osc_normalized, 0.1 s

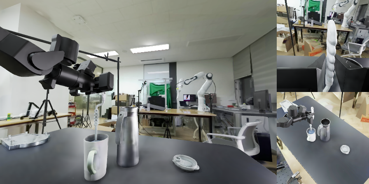R 449 35 305, 99 1 -14, 3 -99 11, 10. Camera 108 -278 263, 91 41 8, 41 -91 1

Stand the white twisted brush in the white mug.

[0.014, 0.004, -0.031, -0.011, 0.015, 0.000, 0.99]
